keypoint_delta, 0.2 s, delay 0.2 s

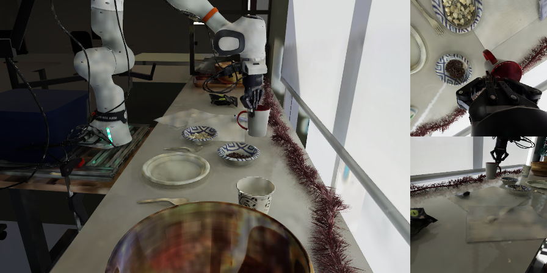R 182 336 1083, 7 100 6, 66 -9 75, 6. Camera 477, 0 37 93, 100 0 0

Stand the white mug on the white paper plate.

R476487482504500508497501499
